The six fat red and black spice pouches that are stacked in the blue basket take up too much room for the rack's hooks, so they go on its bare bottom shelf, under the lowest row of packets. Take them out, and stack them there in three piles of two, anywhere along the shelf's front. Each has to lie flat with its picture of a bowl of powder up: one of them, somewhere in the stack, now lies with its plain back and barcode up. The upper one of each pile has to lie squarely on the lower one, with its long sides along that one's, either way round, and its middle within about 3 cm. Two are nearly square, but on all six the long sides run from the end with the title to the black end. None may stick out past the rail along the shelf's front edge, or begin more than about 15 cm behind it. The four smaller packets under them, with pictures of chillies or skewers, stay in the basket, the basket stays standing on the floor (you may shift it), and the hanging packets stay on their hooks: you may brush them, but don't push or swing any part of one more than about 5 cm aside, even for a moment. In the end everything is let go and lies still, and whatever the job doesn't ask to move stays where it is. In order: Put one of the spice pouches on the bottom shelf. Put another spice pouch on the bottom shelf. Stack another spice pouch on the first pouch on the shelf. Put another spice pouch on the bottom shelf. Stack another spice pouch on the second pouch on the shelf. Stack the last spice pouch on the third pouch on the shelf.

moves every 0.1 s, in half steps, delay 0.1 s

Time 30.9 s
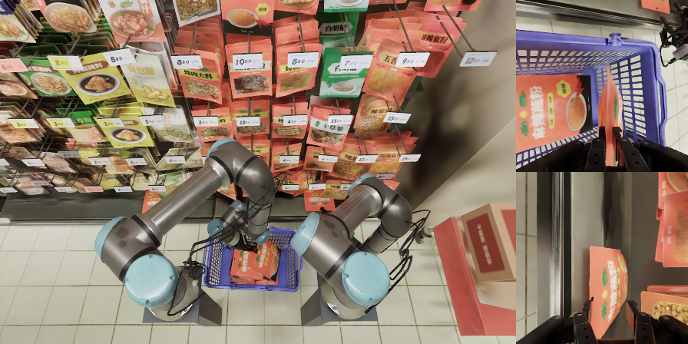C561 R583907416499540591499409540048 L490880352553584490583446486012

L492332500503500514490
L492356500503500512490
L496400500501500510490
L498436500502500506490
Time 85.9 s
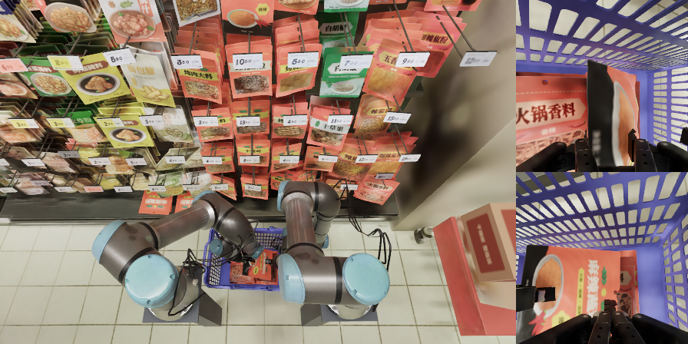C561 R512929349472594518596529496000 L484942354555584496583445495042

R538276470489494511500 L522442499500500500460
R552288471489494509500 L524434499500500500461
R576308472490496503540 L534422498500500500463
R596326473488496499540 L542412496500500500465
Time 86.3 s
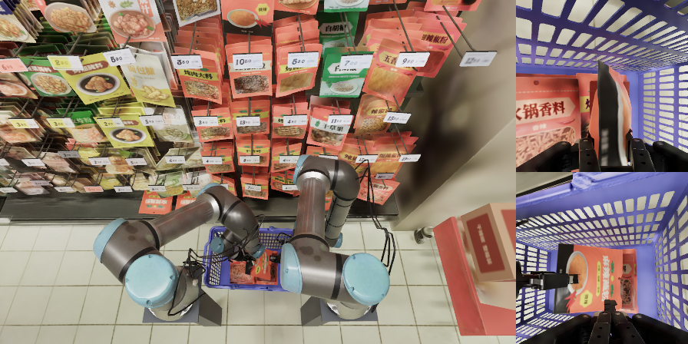C561 R516903345468594512594533496000 L487935354555584496583445495035

R624350475488496493540 L560396495500500500467
R646368476489496489540 L578384494500500500468
R664386477489496485540 L558358495502500502468
R675396478489496483540 L532336496502500504490
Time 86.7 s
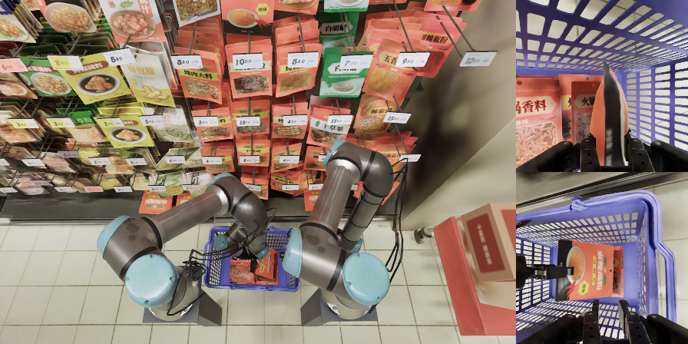C561 R530884342469595507595531496034 L493923353555584496584445495032

R684402476489496481540 L504316498502500506490
R688406474489496481540 L486306499502500508490
R643428480493498486536 L476298499502500508490
R599452485495498490522 L470296498501500510490
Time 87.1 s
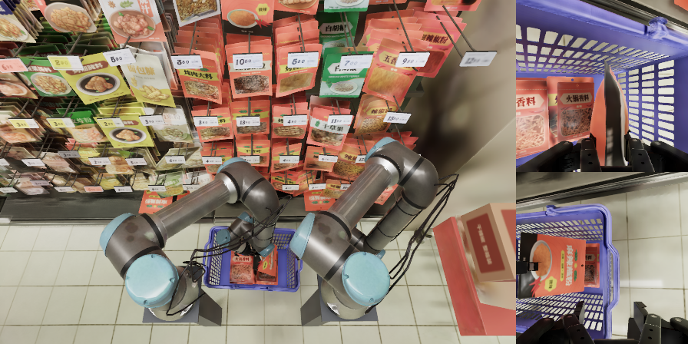C561 R551872340476597503597524496071 L496902353553585497585447495032

R557472491496500494509 L468296500499500510490
R528484496498500498507 L466296500499500510490
R514492499 L470320500500500508490
R508494500 L472344498500500506490
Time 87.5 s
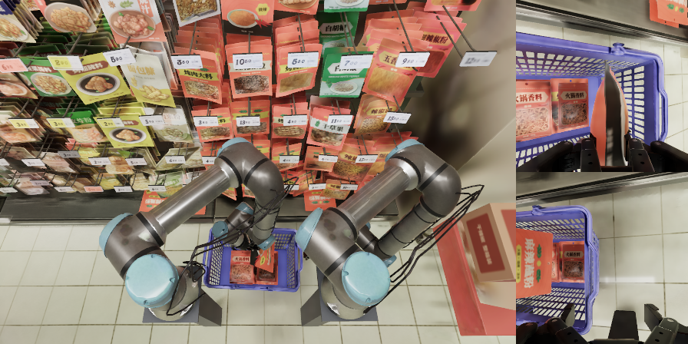C561 R560868338479598501598521496087 L492878354549587497587451495032

R504496500 L480392499
L486432499
L492464500
L496482500
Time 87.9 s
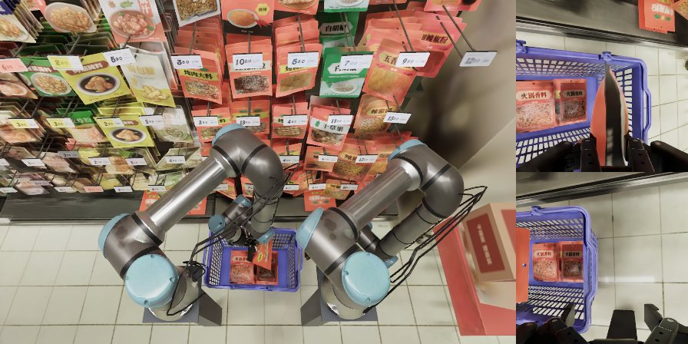C561 R561867338479598501598521496087 L490863354548588497588452495032

L498492500
hold
hold
hold
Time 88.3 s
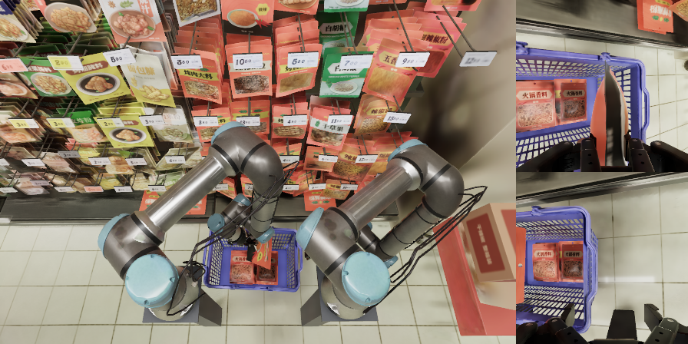C561 R561867338479598501598521496087 L490861354547588497588453495032

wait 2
L494504504504494498490
L487504509506488496490
L473506517513476491490
L461506524517466487490
L446508533521456481490
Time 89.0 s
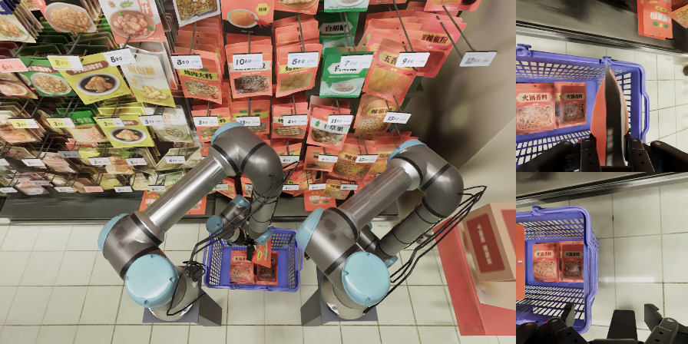C561 R561867338479598501598521496087 L488862355549587502587451497032

L434508540523448475490
L423508544526442471490
L417508548528436469490
L409510551528434467490
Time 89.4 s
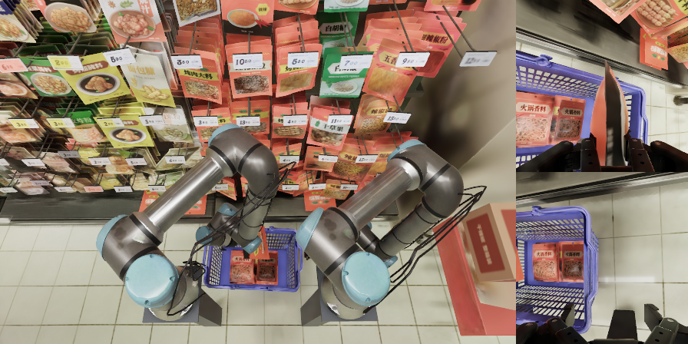C561 R561867338479598501598521496087 L481863360554581521582443510032

L403512553530432464490
L389524558530428460490
L376534561532424456490
L352544564533420454490
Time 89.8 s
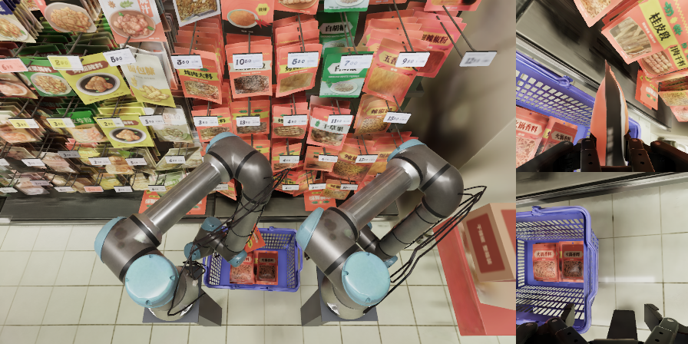C561 R561867338479598501598521496087 L470865366556569546567430523031

L334550567533416454490
L314546568530414456490
L300540567526414459490
L290532565522416465490
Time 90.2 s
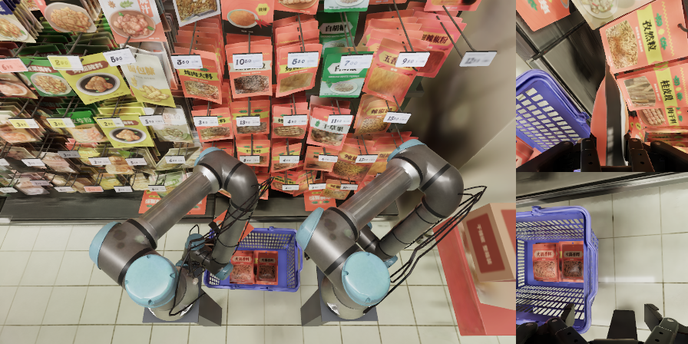C561 R561867338479598501598521496087 L451871375547551572543416532031

L286526562520420469490
L282528558518424473490
L283532554515426475490
L295556555511434477490
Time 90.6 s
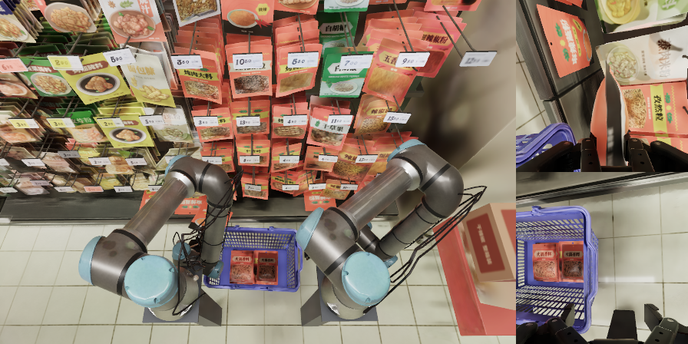C561 R561867338479598501598521496087 L426875383525539589519408535031

L307580555507442478490
L342608575507456484490
L377630595509468488490
L414626613514480495490
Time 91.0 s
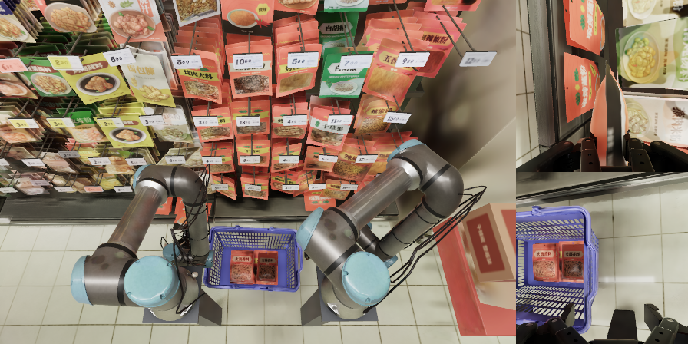C561 R561867338479598501598521496087 L403884391505534594502406534031

L441616625518488499490
L463588618520494503490
L478566607520496505490
L488542575514498505490
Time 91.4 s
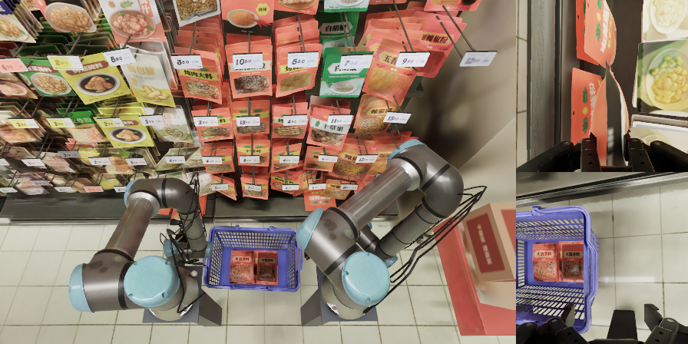C561 R561867338479598501598521496087 L394898405499528596499404528031

L493524548510500503490
L497512524
L499506512
L500504504
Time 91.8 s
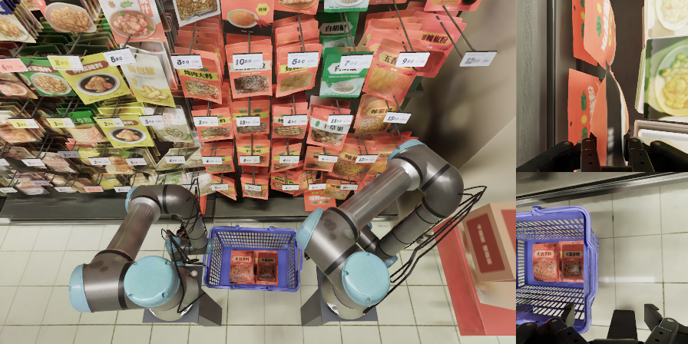C561 R561867338479598501598521496087 L393901412498523597500403523031

hold
hold
hold
hold
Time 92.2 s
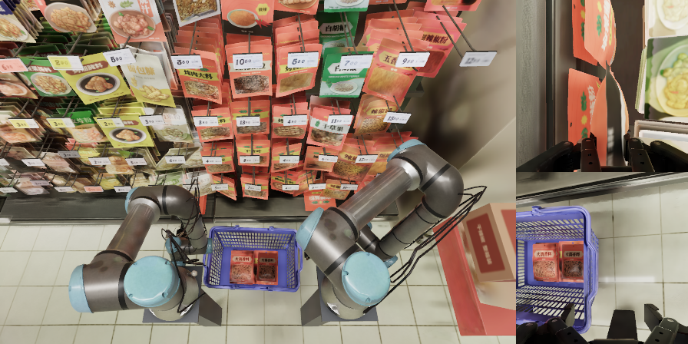C561 R561867338479598501598521496087 L393902413499522597500403522031

hold
L498498528
L499498558
L497500584
L498498604498498500490
L500500608
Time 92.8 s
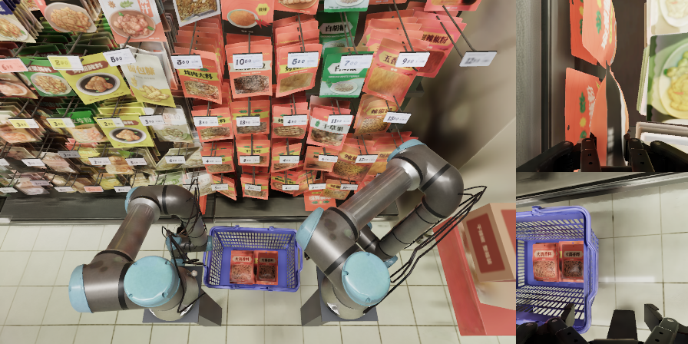C561 R561867338479598501598521496087 L393902417499523597500403523031

L500502610
L499508594490500499490
L498512580482500501490
L497512556484500501490
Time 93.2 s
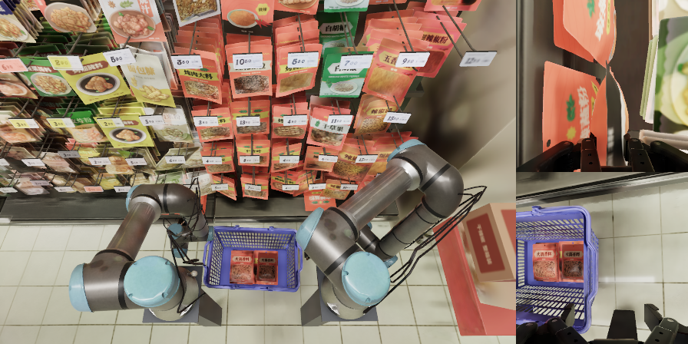C561 R561867338479598501598521496087 L393903429498525597500403525031

L498512536486500501490
L499508522492500500490
L499504514
L499500510
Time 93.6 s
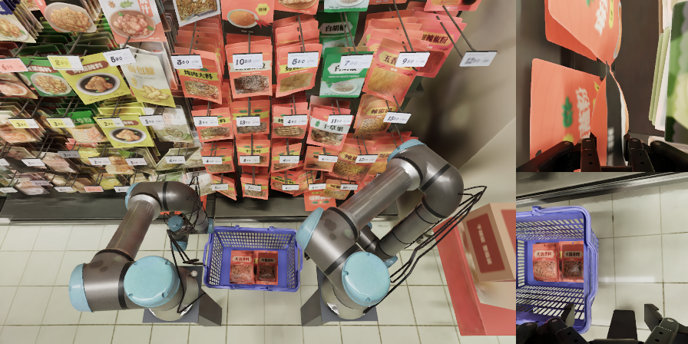C561 R561867338479598501598521496087 L392905434498531595500405531031

L502498508
L500496506
L500496506
L500496504
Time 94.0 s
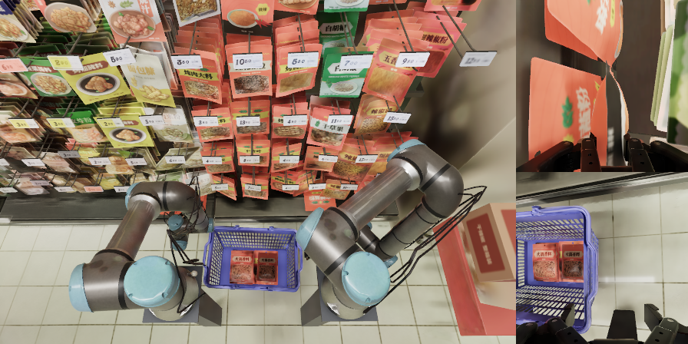C561 R561867338479598501598521496087 L392905435498532595500405532031

hold
hold
hold
hold
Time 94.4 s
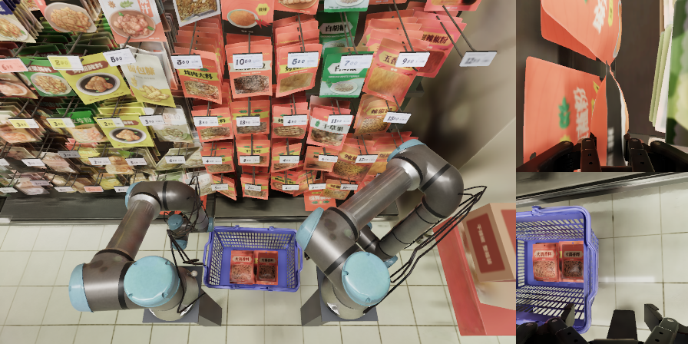C561 R561867338479598501598521496087 L392905435498531595500405531031

hold
L500500498500500500514
L500500500502502500514
L500500500502502500514
L500500500502502500514
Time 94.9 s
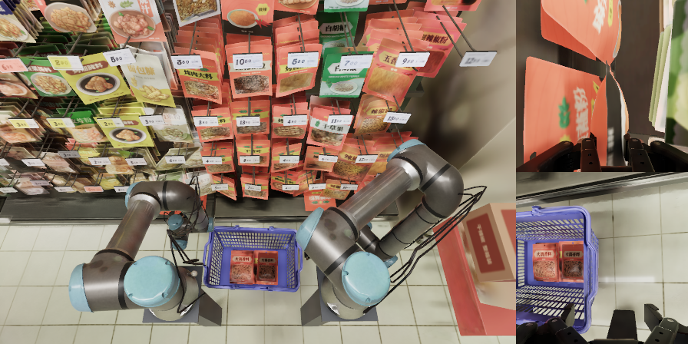C561 R561867338479598501598521496087 L392905435498531595500405531032

L500500494500500500513
L501502488
L502500472
L500500500
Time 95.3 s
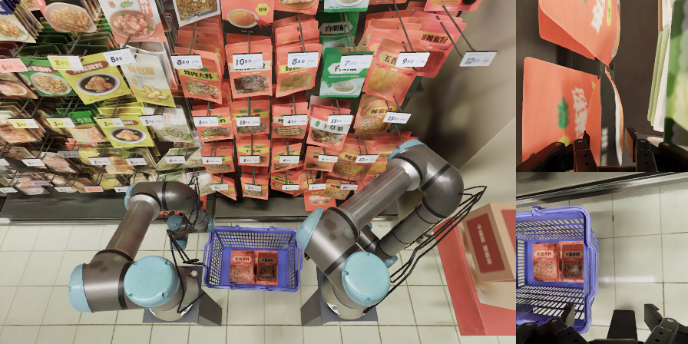C561 R561867338479598501598521496087 L392905435499530595500405530045

L500500500
L500498508
L500498508
L500498506
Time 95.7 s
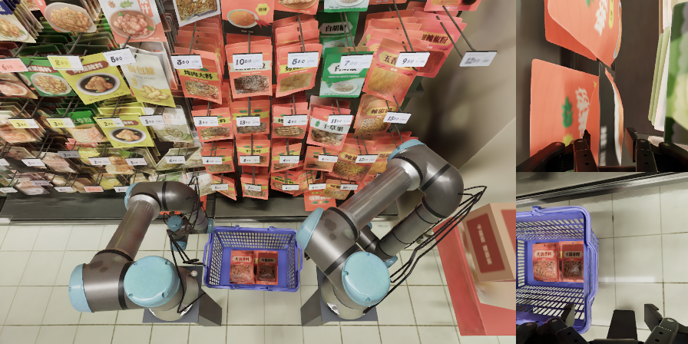C561 R561867338479598501598521496087 L392905434499531595500405531045

L500498504
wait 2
L501496488
L502492470
L503490442
L503488418
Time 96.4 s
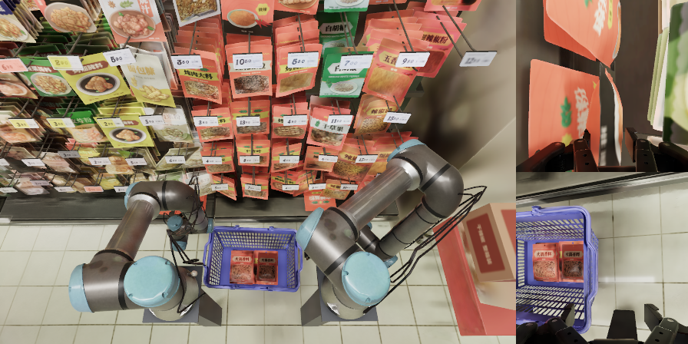C561 R561867338479598501598521496087 L392904433499531595500405531045

L504480396
L503472380
L501452374500500500540
L501434374500500500540
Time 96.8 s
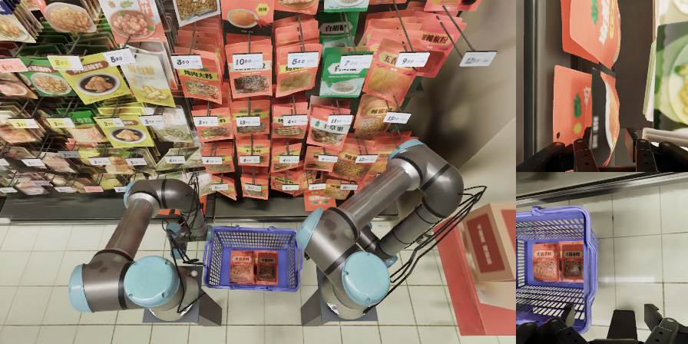C561 R561867338479598501598521496087 L393902422499531595500405531045

L502414388500500500540
L501400404500500500540
L502408428500500500532
L501418448500500500518
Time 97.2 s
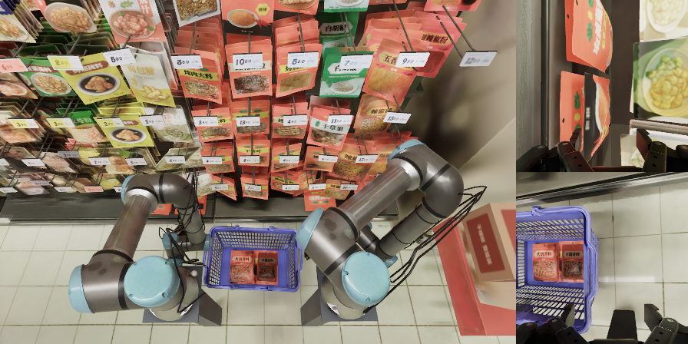C561 R561867338479598501598521496087 L393893408499531595499405531077

L500444468
L501464480
L501482488
L500490494
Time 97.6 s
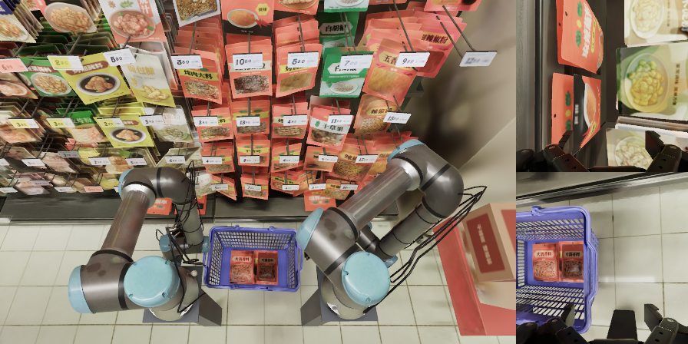C561 R561867338479598501598521496087 L393885404498531595499405531088

L500496496
hold
hold
hold
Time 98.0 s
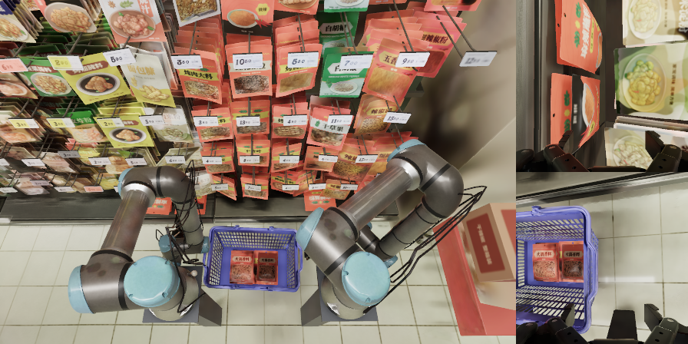C561 R561867338479598501598521496087 L393884403498531595499405531088

hold
hold
hold
hold
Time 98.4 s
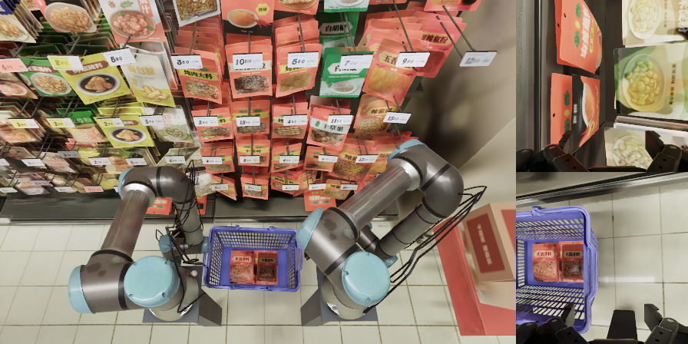C561 R561867338479598501598521496087 L393884403499531595500405531088

hold
hold
hold
hold
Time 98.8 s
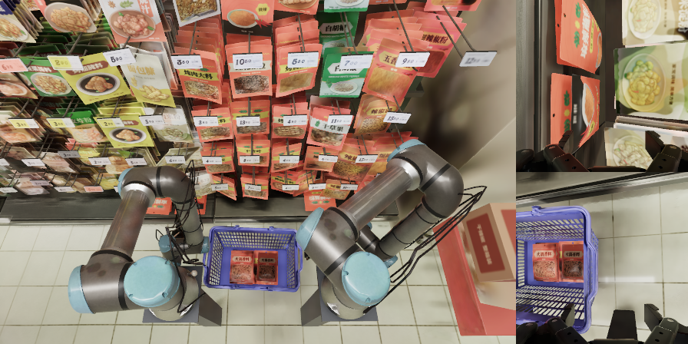C561 R561867338479598501598521496087 L393884403499531595500405531088

hold
hold
hold
hold
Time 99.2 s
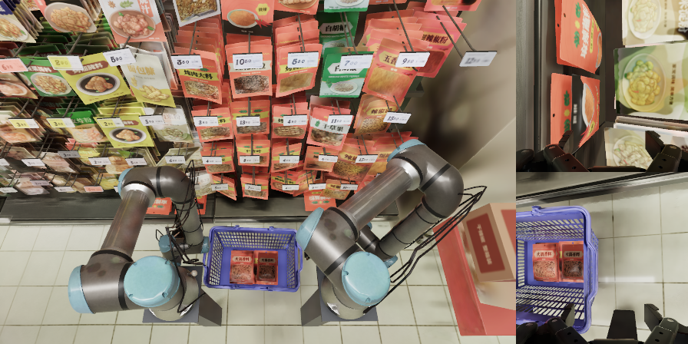C561 R561867338479598501598521496087 L393884403499531595500405531088

done
